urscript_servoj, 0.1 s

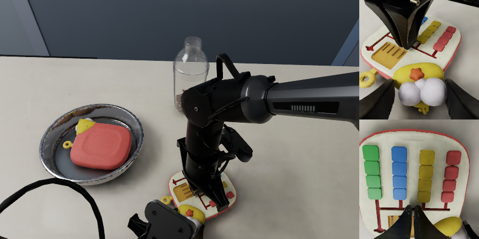R joints 49 117 -74 7 59 103, 243 -46 34, -5 0 -100, -88 -47 4, 0. L joints -82 121 -34 -61 -53 6, 175 -24 26, 74 -44 -51, -51 -86 1, 55. Camera 0 7 509, 68 -2 -73, 3 -100 4
servoj([0.8467, 2.0346, -1.2844, 0.1223, 1.0344, 1.7950]) # right
rq_move(255) # right
servoj([-1.4340, 2.1045, -0.5847, -1.0715, -0.9226, 0.1103]) # left
rq_move(114) # left

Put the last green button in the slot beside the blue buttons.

servoj([0.8611, 1.9857, -1.2123, 0.1159, 0.9910, 1.8035]) # right
rq_move(218) # left
